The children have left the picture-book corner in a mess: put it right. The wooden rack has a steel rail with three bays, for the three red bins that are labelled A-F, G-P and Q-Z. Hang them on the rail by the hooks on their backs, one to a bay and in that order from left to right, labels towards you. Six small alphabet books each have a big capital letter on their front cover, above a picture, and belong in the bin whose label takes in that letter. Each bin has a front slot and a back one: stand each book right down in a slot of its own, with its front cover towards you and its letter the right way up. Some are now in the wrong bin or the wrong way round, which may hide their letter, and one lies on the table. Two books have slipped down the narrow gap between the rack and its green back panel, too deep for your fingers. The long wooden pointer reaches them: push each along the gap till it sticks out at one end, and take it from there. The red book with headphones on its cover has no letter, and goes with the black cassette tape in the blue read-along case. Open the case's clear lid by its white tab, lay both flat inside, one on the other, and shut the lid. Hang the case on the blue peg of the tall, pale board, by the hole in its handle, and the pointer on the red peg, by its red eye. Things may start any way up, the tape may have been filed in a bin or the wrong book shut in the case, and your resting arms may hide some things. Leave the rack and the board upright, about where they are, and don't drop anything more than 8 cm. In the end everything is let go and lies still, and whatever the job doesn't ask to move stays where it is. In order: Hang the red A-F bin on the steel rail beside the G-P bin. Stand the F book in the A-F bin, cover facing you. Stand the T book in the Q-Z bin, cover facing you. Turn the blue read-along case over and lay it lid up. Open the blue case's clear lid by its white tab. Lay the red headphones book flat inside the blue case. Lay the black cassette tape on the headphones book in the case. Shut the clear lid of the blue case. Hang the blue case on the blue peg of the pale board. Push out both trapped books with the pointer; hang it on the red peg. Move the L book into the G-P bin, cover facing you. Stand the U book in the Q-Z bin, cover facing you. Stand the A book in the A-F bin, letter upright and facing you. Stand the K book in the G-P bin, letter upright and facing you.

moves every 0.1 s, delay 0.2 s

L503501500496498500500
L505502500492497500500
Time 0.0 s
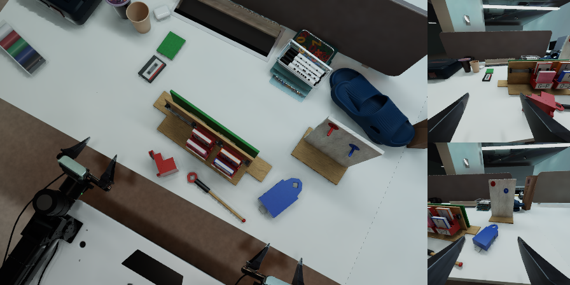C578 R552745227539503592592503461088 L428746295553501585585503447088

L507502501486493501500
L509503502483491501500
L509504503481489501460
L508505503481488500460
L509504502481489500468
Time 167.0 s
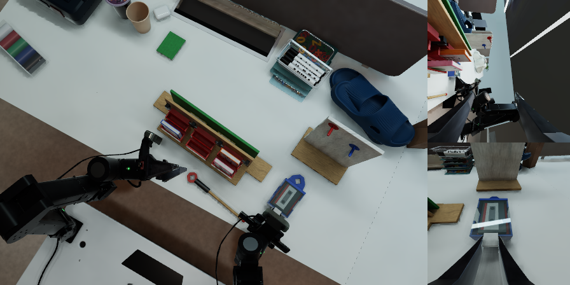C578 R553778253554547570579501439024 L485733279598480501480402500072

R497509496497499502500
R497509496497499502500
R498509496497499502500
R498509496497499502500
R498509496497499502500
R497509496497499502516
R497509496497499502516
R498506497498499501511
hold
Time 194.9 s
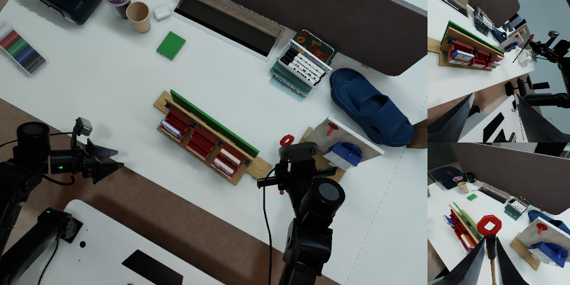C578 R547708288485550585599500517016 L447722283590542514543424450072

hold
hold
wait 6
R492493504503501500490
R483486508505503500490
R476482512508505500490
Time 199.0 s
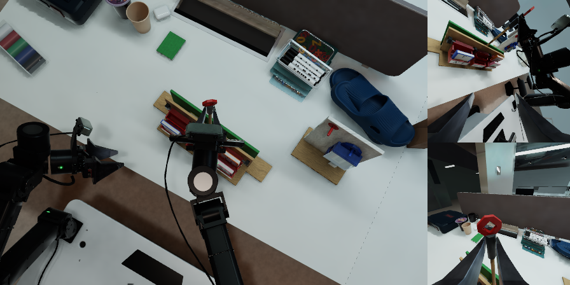C578 R502705313507499600600501493016 L447722283590542514543424450072

R503502499
R503501499
R503501500
R503501500
R503500499
R503501499
R503501500
R503501500
R503501499
R503501499
R503501500
R503501500
R503501500
R503500499
R503501499
R502501500
R502501500
R502500499
R502500499
R502500500
R501512500
R500523500
R500535500
R501538501
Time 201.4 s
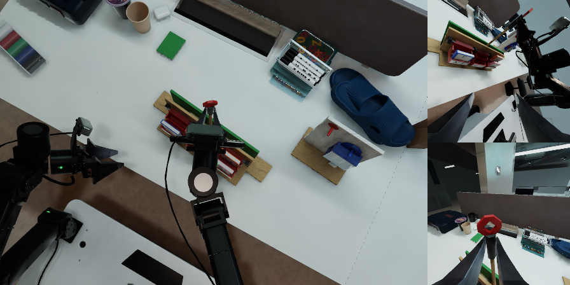C578 R503709312508499600600501492016 L447722283590542514543424450072

R501530500
R502528500
R502530500
R502531501
R501527500
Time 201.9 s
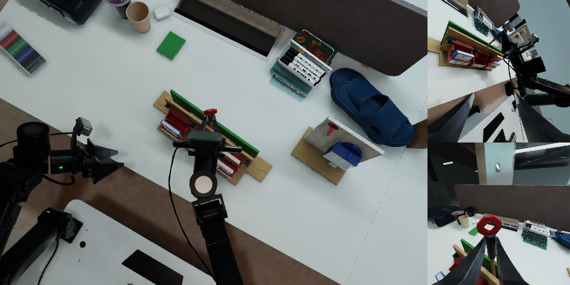C578 R503726312509499600600500491016 L447722283590542514543424450072

R494513505
R487505510
R479500514
R478498516
R478500516
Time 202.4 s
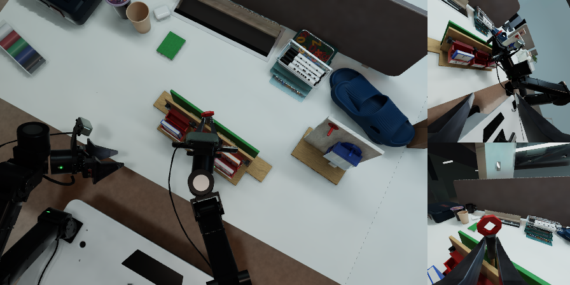C578 R498733316508499600600500492016 L447722283590542514543424450072

R478502516
R478502516
R477502516
R477501516
R478501516
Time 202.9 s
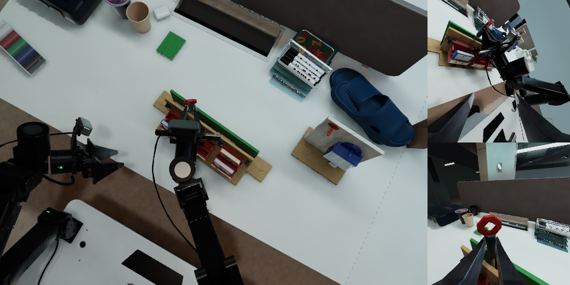C578 R487733324508498600600501492016 L447722283590542514543424450072

R480501515
R483502513
R487502510
R489501508
R491501506
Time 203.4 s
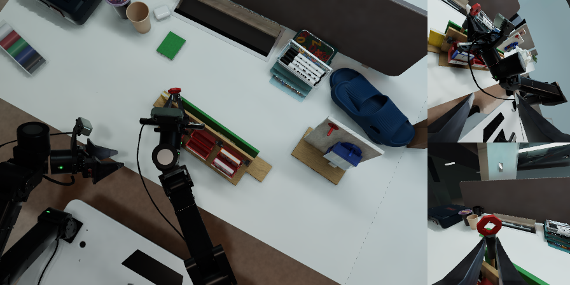C578 R477733331508498600600501492016 L447722283590542514543424450072

R492501506
R496501503
hold
R510500493
R520501486
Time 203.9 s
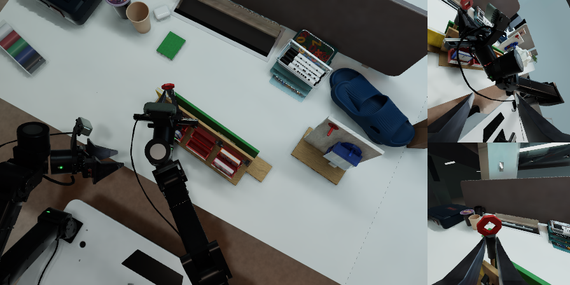C578 R474733333508499600600500492016 L447722283590542514543424450072

R529497481
R533491478
R526492481
R525492481
R526494479
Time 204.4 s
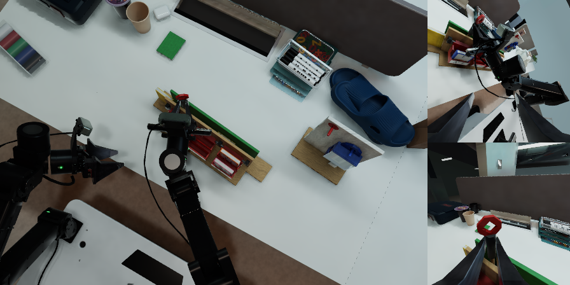C578 R486735325510501600600499490016 L447722283590542514543424450072

R525493482
R526493482
R527495479
R522495483
R520494485
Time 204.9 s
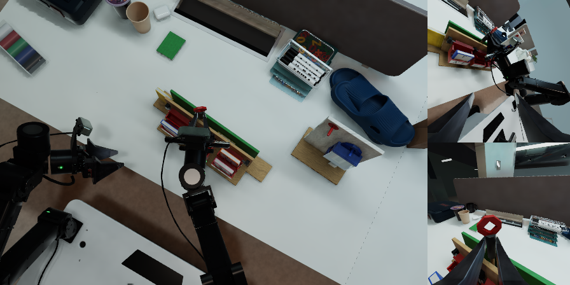C578 R499735316509501600600499491016 L447722283590542514543424450072

R519495484
R524496483
R525495483
R523496482
R523497482
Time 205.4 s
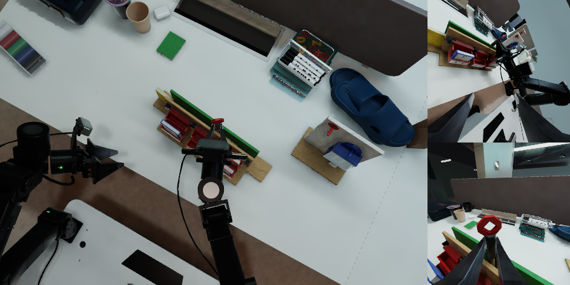C578 R509735309509500600600500491016 L447722283590542514543424450072

R523497482
R523497482
R523497482
R523497483501500500490
R521497484
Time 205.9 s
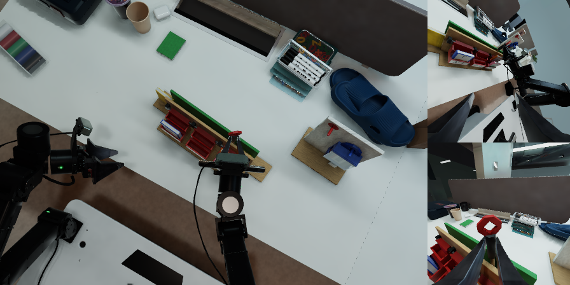C578 R521735300509500600600500491016 L447722283590542514543424450072

R518498485
R514498489
R511498491
R509498492
R508498493
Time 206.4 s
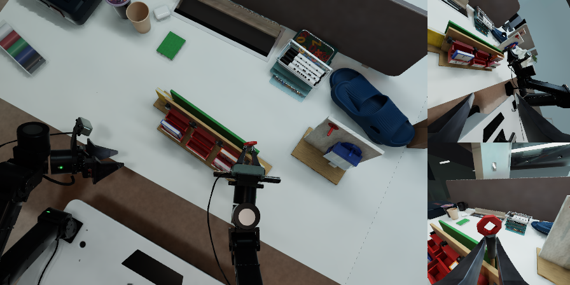C578 R529734295510500600600500490016 L447722283590542514543424450072

R505498495
R502499497
R496488501
R492476504
R492462504
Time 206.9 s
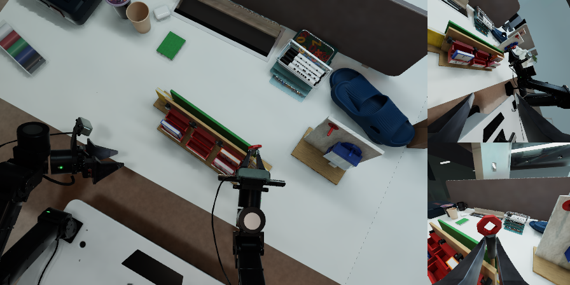C578 R531733293509500600600500491016 L447722283590542514543424450072

R497456502
R500452500
R500449499
R500453499
R501459499
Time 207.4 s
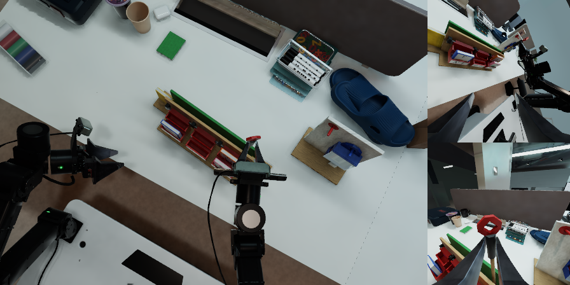C578 R528710295508497600600500492016 L447722283590542514543424450072

R501473499
R501482499
R501493499
R501498499
hold
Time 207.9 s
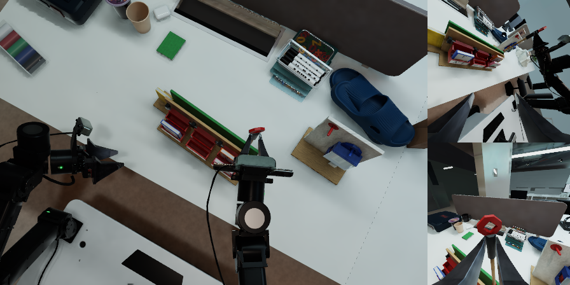C578 R528697295508498600600500492016 L447722283590542514543424450072

R501498499
R501498499
R500498499
R500498499
R500498499
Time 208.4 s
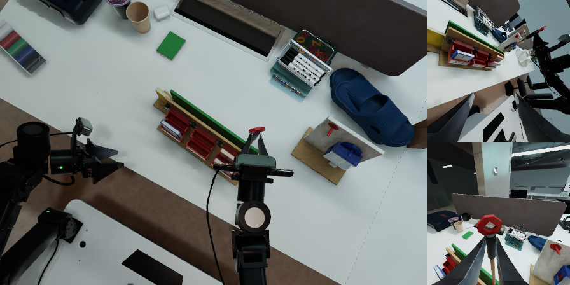C578 R528697295509499600600500491016 L447722283590542514543424450072

R501498499
R501498499
R501498499
R501498499
R501498499
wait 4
R509498500499504500490
R517497500499508500490
R529494499499513501490
R536493499498516501490
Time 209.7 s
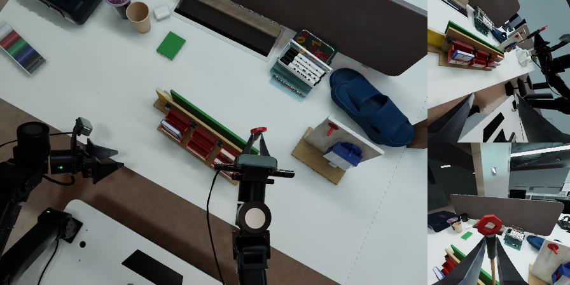C578 R531696295513499599599500487016 L447722283590542514543424450072

R530495500497513501490
R530504501497513501490
R533512502496515501490
R530512501497513501490
R528516500498512501490
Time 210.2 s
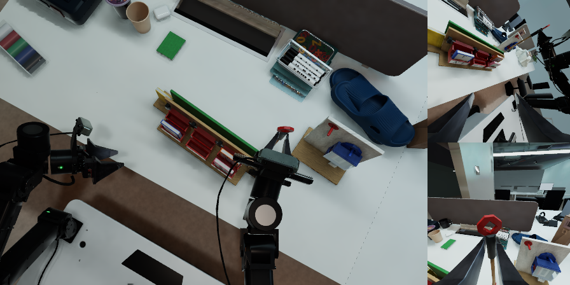C578 R546693294536502593593500464016 L447722283590542514543424450072

R528521501498512501490
R530526502498514501490
R527531502498513501490
R525533501499512501490
R524534501500511501490
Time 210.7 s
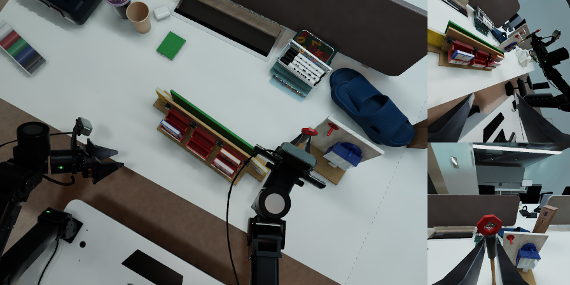C578 R558701294552505585585498448016 L447722283590542514543424450072

R515522501500507501490
R513522501500506501490
R514526501501507501490
R516533502500508501490
R512525501499507501490
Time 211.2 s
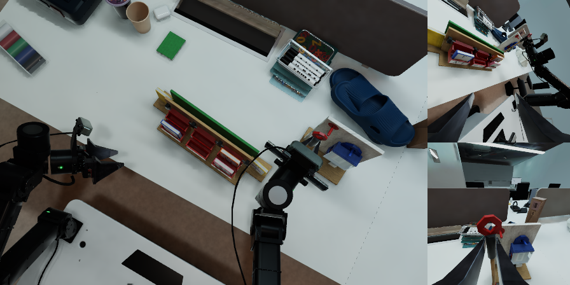C578 R568714295565506576576498435016 L447722283590542514543424450072

R509517501500505501490
R508516501501505500490
R507517501500504500490
R505516501500504500490
R505512500500503501490
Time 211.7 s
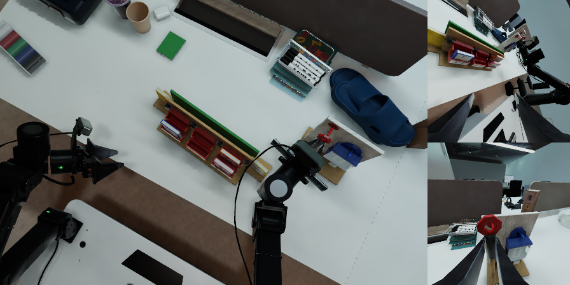C578 R572723295571508570570498429016 L447722283590542514543424450072

R504512500
R503509500500502501490
R503510501500503500490
R503510502500503500490
R503509503500503500490
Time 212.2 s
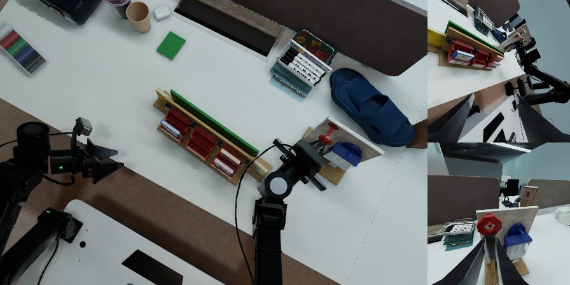C578 R574727295574508567567498426016 L447722283590542514543424450072

R501505502
R500503501
R499502501
R499502501
R499502501
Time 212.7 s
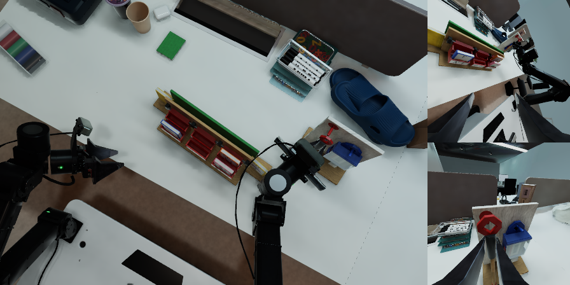C578 R575729296576508565565497424016 L447722283590542514543424450072

R499502501
R499502501
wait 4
R502502503
R504502506
R506502508
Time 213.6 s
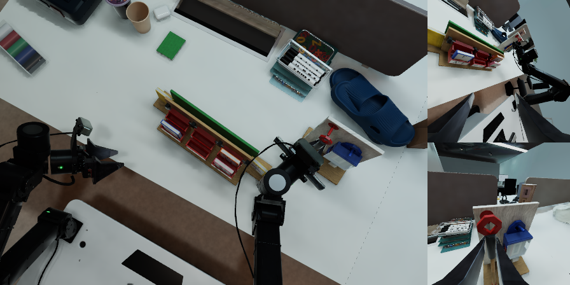C578 R575729297576508565565498424016 L447722283590542514543424450072

R506502508
R506502508
R506502509
R506502508
R505503508
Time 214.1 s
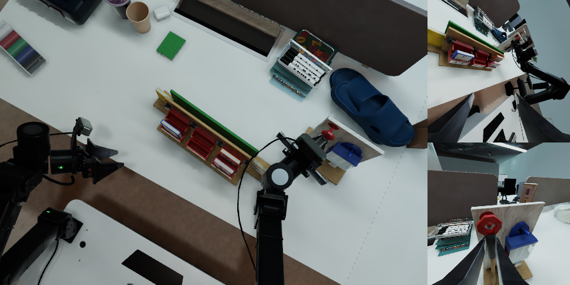C578 R578730300576507564565498424016 L447722283590542514543424450072

R504503507
R503502506
R502505504
R501507502
R500506501
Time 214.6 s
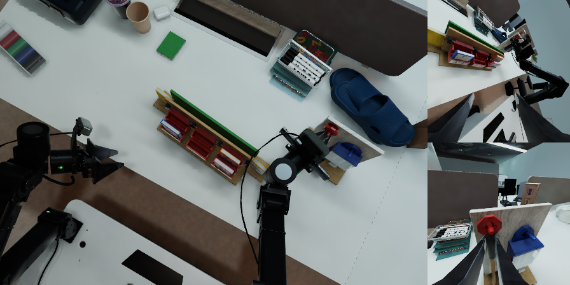C578 R579731303576508564565498424016 L447722283590542514543424450072

R500502501
hold
hold
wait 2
R500501500499499501514 L510503500502499503500
R500501500499500501511 L521507501505498506500
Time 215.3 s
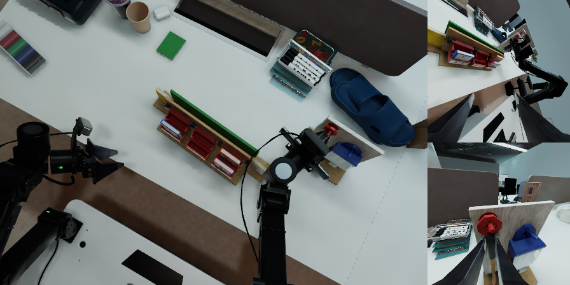C578 R579732303576508565565498424016 L447722283590542514543424450072

R493500494499500500507 L530511503508495509512
R487498489 L533512506509493510512
R484495486501501499500 L532512508509493510507
R486493486 L532512508509493510500
R488494485 L534511507509493510500
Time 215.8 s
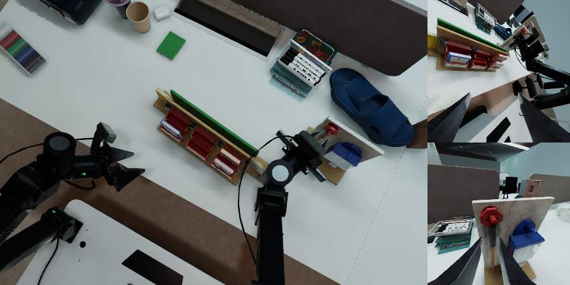C578 R575733301575509565566497425026 L461727282583552520553437444083

R488496486 L535509507510493509500
R491497479499500501500 L534509508510493509500
R493500471496499503500 L534509508510493509500
R496501467495498504500 L535508507510493509500
R497504465493496506500 L534508506510493509500
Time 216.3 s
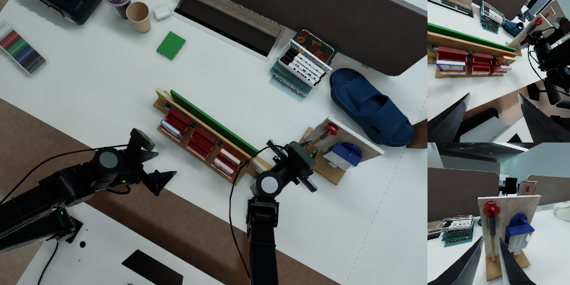C578 R571732294575509565566497425026 L476733282573562530565453440083

R498507463491494507500 L533508506511493509500
R499507461491494507500 L533508506511494509500
R499507475493496505500 L521504505507495505500
R499509475493496505500 L520504505507495506500
R499510469492495506500 L525505505508494507500
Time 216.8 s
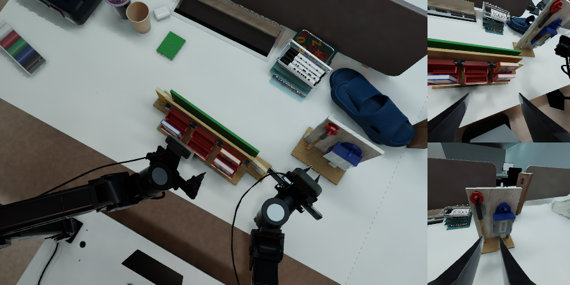C578 R570732276569523569571496430026 L494740283560568543574474438083

R500508464491495507500 L528509504509495509500
R499507475493496505500 L517507504507495507500
R498509480493496504500 L513503505506496505500
R499508481494497504500 L512502504505496505500
R499506481495498503500 L511503503505496505500
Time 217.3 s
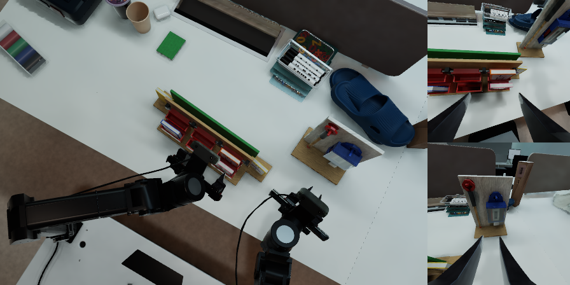C578 R570734264562534570576496435026 L505743284551569552579488439083

R499506484496498503500 L508503503505496504500
R499507487496498502500 L506501504505497503500
R499505490496498502500 L504499504504497502500
R499504491497499501500 L503499503503497502500
R499504491 L503499503503497502500
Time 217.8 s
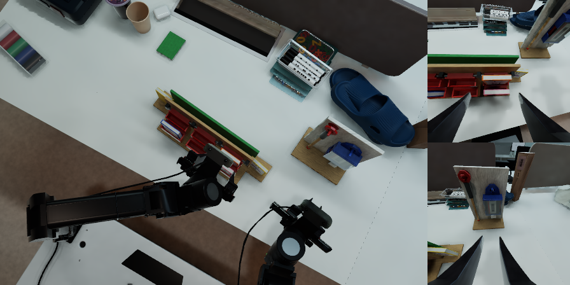C578 R571735258559539570577496437026 L510745284546569556580494441083

R500503491 L503500503503497503500
R500504491498499500500 L503500503504497503500
R500504493 L501500503503498502500
R499504496 L499499503502498501500
R499503498 L498497503
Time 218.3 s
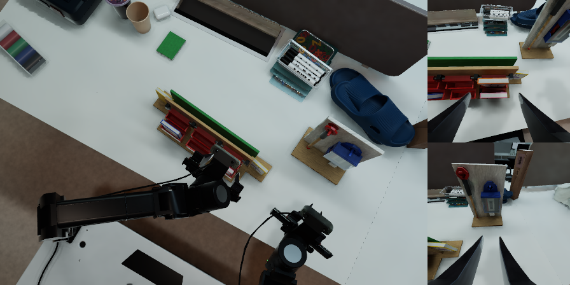C578 R571735254559540570578497437026 L513746284543569558581499441083

R499503499 L497497503
R499503499 L497498503
R499502499 L497498503
R499502499 L497498503
R500502499 L497498503
R500502499 L497498503
R499502499 L497498503
R499502499 L498498503
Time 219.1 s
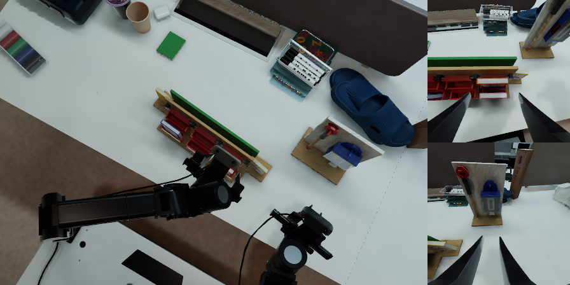C578 R571736254558540570578496437026 L513746284543569558581499441083

R500502499 L498499502
R500502498 L499499501
R499502499
R499502499
R499502499
R500502498
R500502498
hold
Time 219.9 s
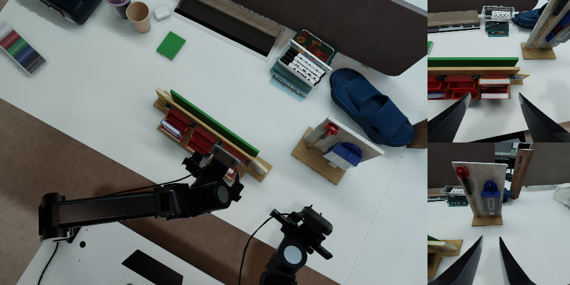C578 R570736254558541570578496438026 L513745284542569559582500443083

hold
hold
hold
L505506506
L509513512
L512518515
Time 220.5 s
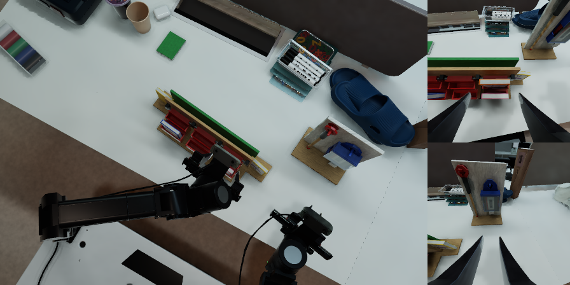C578 R570736253558541570578496438026 L513745285542569560582500443083

L513518513
L512513508
L510509506500503499500
L508504502500502499467
L506502500500502499467
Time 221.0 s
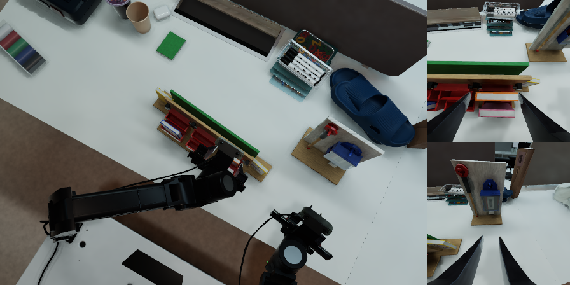C578 R570736253558541570578496438026 L516752291540569560583501444083

L504502498500502500480
L503502499500502500488
L502502499500501500488
L502502498500501500488
L502502498
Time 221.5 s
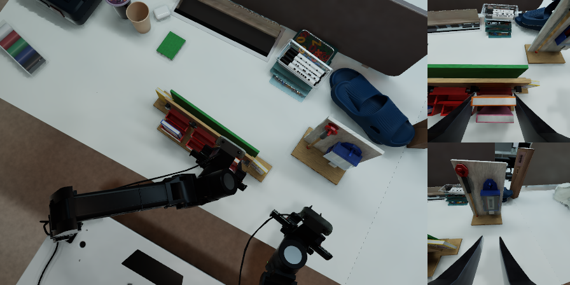C578 R570736253558541570578496438026 L517752292542568561582500443064

L502502499
L502491499
L501480498
L501474498
L500474498
L499475499
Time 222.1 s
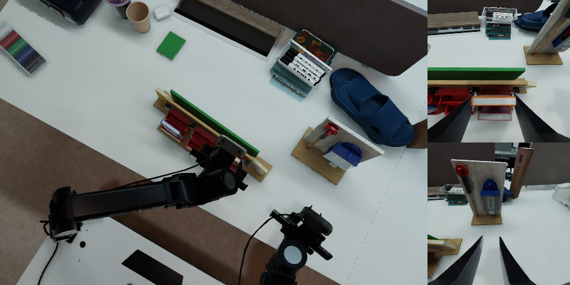C578 R570736253558541570578496438026 L517747292541568560582500443063

L498476499500501501490
L489475506501501503490
L479473513502501505490
L471485519502501506490
L470495519502501506490
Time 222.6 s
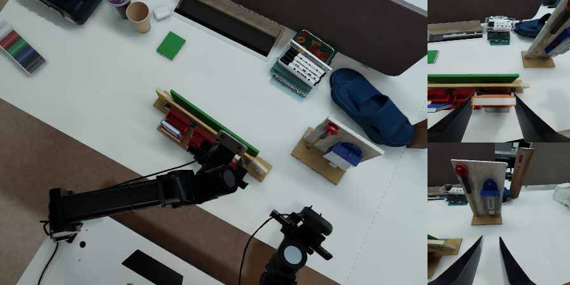C578 R570736253558541570578496438026 L514736294540569561582503443063

L475504516502501505490
L488503507501502503490
L494505505
L494508504501502501490
L494509505
